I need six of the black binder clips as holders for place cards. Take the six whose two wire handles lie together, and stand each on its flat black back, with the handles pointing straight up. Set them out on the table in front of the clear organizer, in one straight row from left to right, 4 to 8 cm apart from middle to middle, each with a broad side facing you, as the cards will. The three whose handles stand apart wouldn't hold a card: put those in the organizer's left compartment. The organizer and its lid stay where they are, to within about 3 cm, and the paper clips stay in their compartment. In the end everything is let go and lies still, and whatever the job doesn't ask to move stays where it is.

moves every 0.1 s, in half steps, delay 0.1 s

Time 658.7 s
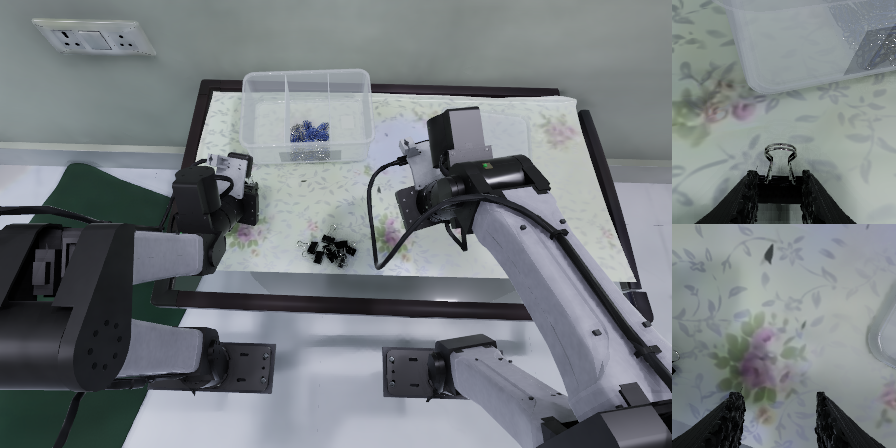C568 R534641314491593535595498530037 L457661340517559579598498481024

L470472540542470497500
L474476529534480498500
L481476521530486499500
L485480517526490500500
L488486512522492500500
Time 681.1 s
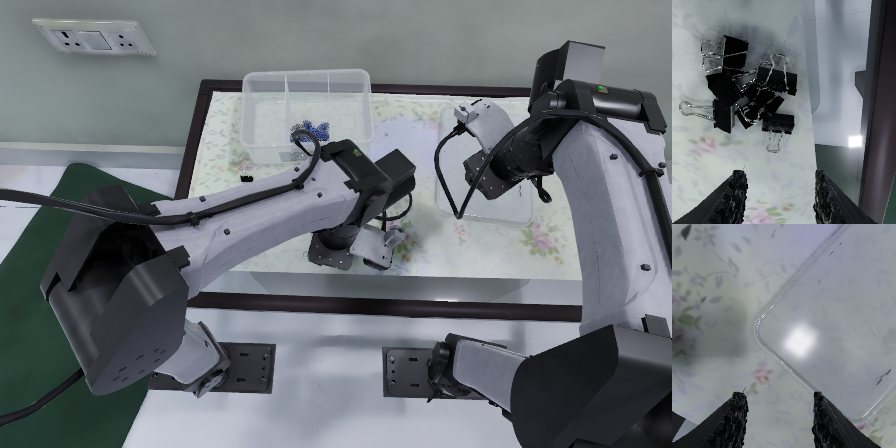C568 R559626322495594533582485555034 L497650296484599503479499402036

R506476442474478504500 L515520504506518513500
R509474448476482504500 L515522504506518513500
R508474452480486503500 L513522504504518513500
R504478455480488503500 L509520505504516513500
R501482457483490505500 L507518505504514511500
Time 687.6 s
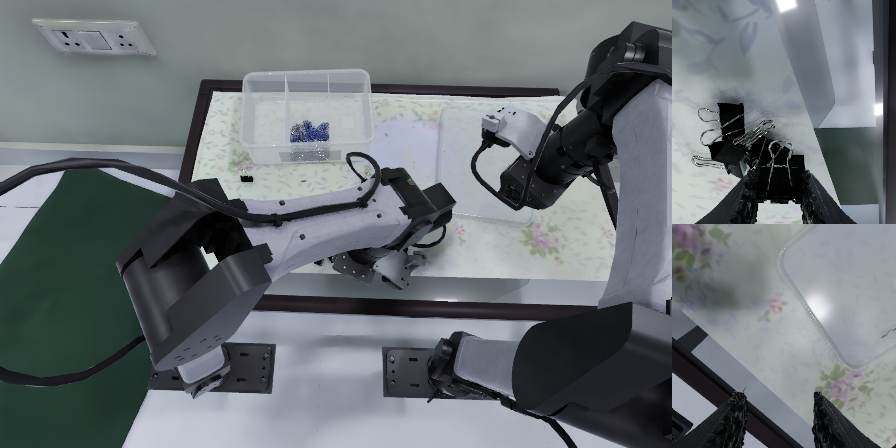C568 R566619310494599514572494569034 L504656295474596510464499407024

L500478498
L498490498
hold
hold
hold
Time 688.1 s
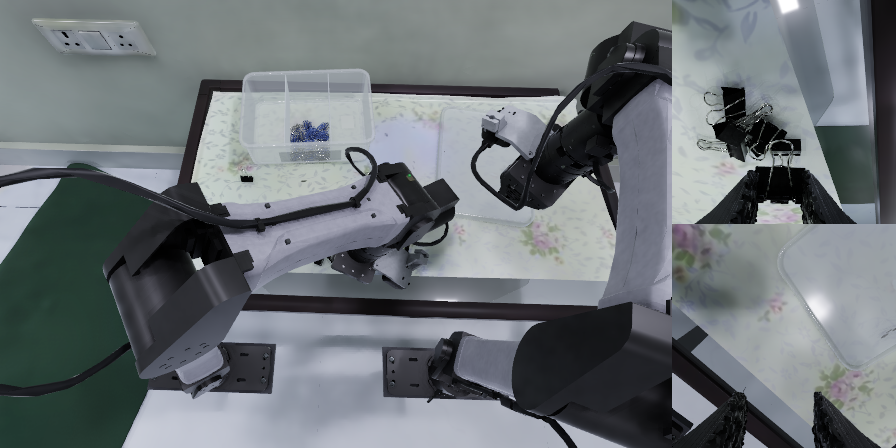C568 R566619310494599514572494569034 L504652295475596510463500407024

hold
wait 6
R500502500503508504524 L496476513499498496500
R500500500505516507524 L491450528501496496500
R498500500508524509512 L484426537501496494500
R495502497508520509500 L481438530
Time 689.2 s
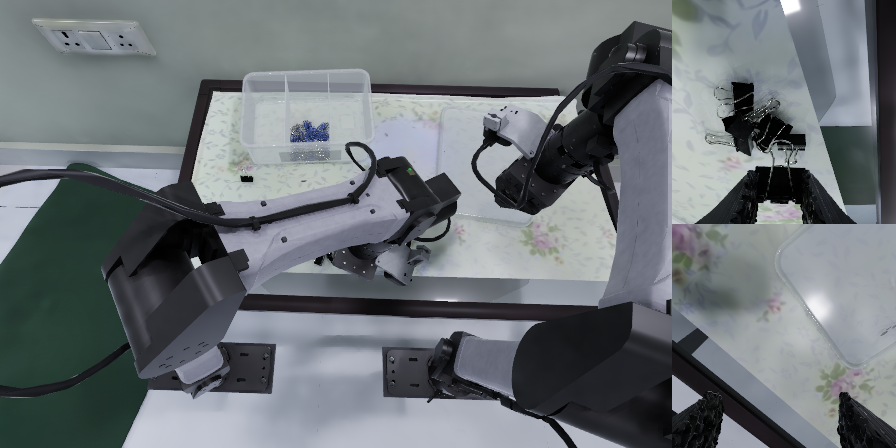C568 R567619311494599515575494566057 L505648297477597511465502406024

R491502495508520513500 L472440527498500498500
R488502492511524514500 L468440528494500501500
R488498492513528514500 L468428538496498499500
R487498494510520512500 L472446527
R487496496512520512500 L467458532494500499500
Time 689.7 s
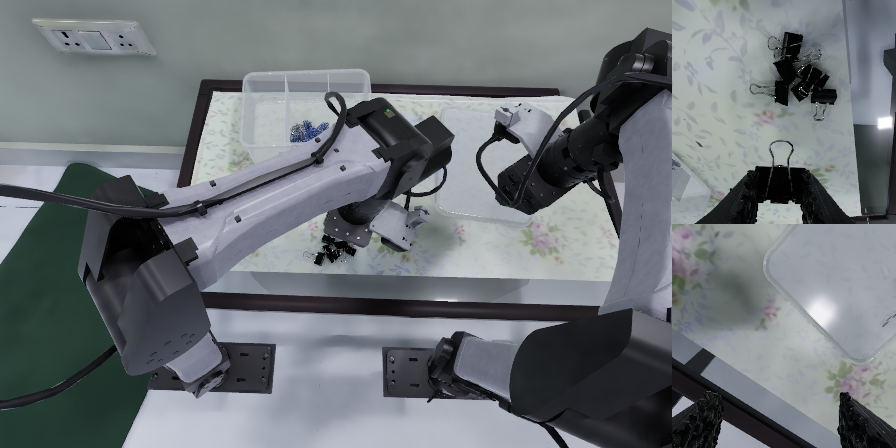C568 R568619311493598520584495555058 L502635305481597512470506405024

R487500496513524514500 L460466541494500499500
R487500494515528514500 L458460562495496495500
R487498496516530513500 L456474573497496492500
R487498498516530513500 L458492572495496493500
R490498500518530513500 L460510574493498493500
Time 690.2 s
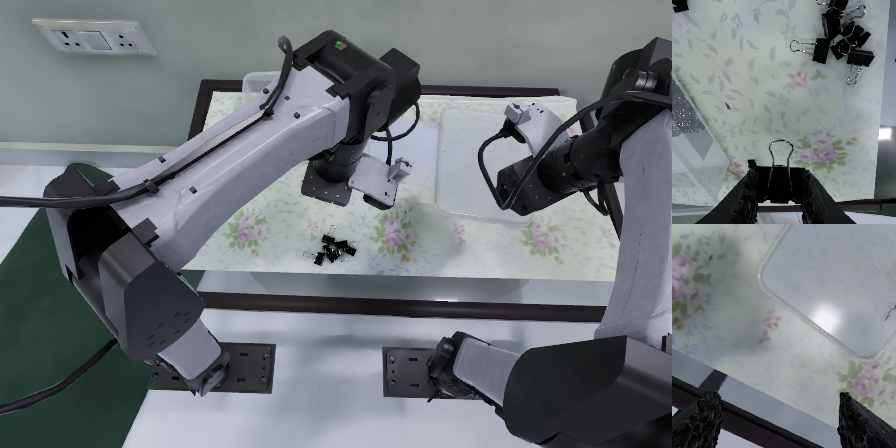C568 R567619311492596526590496543058 L496626315485598513475509404024

R490498500514522512500 L478518552493502497500
R490498500512512508500 L481522556493502495500
R490498502507506507500 L481520566495500493500
R491500497507502505500 L478518585498498488500
R491502495505502505500 L479518568499498492500
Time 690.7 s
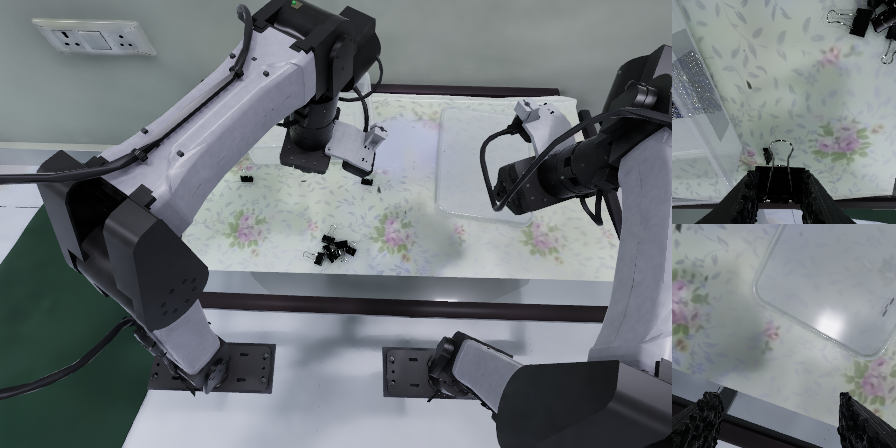C568 R567619311493594532595497531058 L489625326488599511480509402024

R491502495505500505500 L481520568499498492500
R491500497505500503500 L483520578500498490500
R494498499 L479520593502496487500
L478524571500498490500
L478524571500498490500
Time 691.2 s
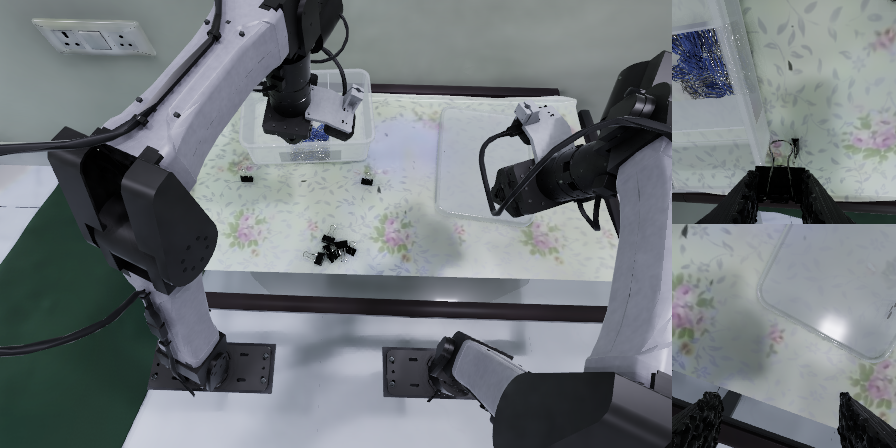C568 R566619311491594534595498530058 L482625341493599512489511401023

L481520576502498487500
L478520595502496487500
L479526568498498490500
L474536563497498492500
L474540561494498491500
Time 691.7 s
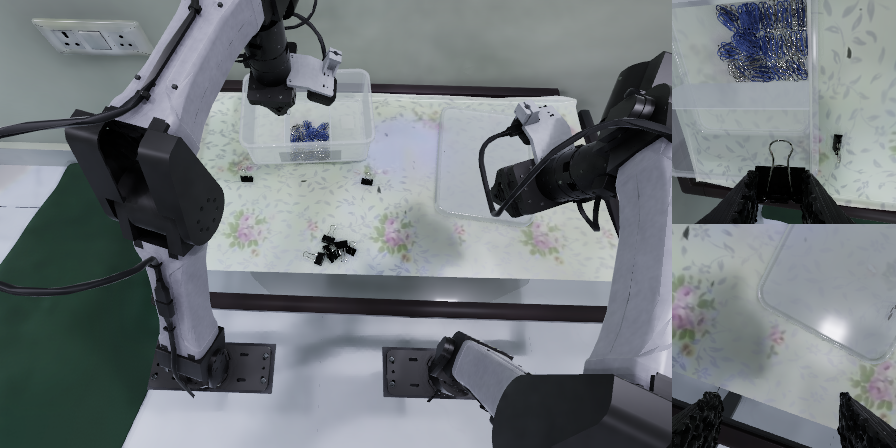C568 R566619311491593535595498530058 L476624355498599516495516401023

L471542580498494488500
L467562579498494488500
L465580569496494490500
L473588566496496490500
L482592574502498489500
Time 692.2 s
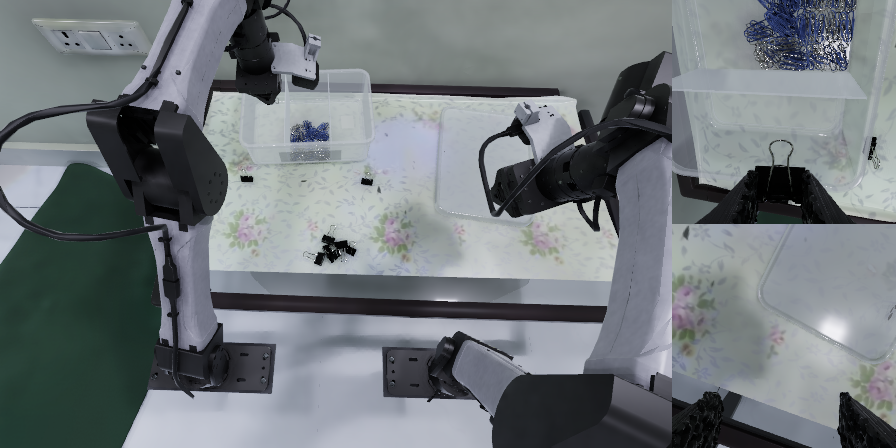C568 R566619311491593534595498530058 L470629365502599515502515401023

L485596578508498488500
L484594574509498490500
L490580559509500490500
L494582548505502493500
L498582535503502495500
